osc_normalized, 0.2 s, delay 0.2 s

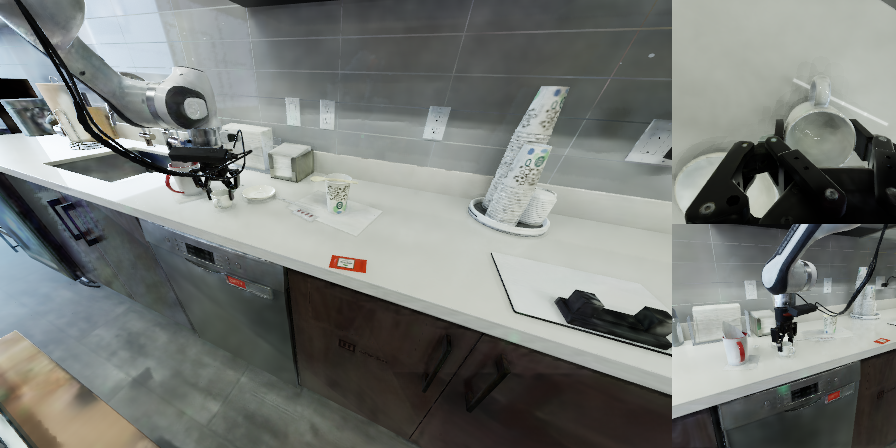R 609 144 36, -1 1 -100, -46 89 1, 63. Camera 162 -456 359, 78 32 -53, 40 -91 4

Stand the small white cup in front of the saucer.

[-0.003, 0.002, 0.000, 0.000, 0.000, 0.000, 0.47]
